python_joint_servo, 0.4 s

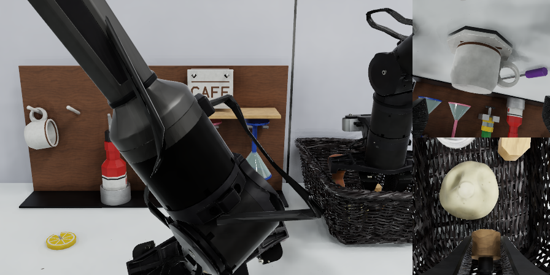R joints 9 118 -81 -12 43 20, 446 -263 66, 26 -8 -96, -8 -100 6, 25. L joints -76 114 -52 75 53 31, 248 22 79, 77 5 -64, -21 96 -17, 99. Camera -185 29 355, 96 -2 -28, -2 -100 0
right.servo_j([0.161, 2.052, -1.409, -0.211, 0.757, 0.352])
right.gripper.move(0.025)
left.servo_j([-1.329, 1.982, -0.911, 1.308, 0.934, 0.535])
left.gripper.move(0.099)

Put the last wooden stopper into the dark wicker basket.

right.servo_j([0.161, 2.052, -1.409, -0.212, 0.755, 0.354])
right.gripper.move(0.014)
left.servo_j([-1.361, 2.101, -0.901, 1.424, 0.991, 0.575])
left.gripper.move(0.100)
